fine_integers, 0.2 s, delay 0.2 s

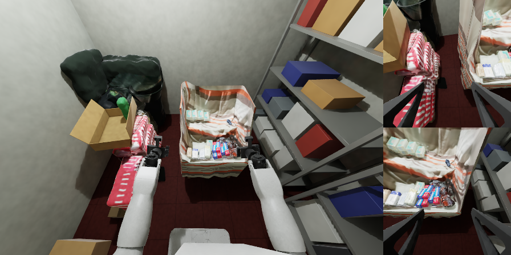R 602 -290 243, 80 -8 -60, 2 -99 16, 90. L 604 289 234, 79 6 -61, -3 -99 -13, 89. Base. Camera 162 63 956, 65 1 -76, 1 -100 0
60184,-28967,24275,26881,1382,13402,8956,60411,28859,23415,-27251,1258,-13313,8940,0,0,0

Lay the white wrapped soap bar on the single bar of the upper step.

60187,-28968,24279,26891,1372,13410,8930,60410,28858,23415,-27251,1258,-13313,8940,2039,286,0
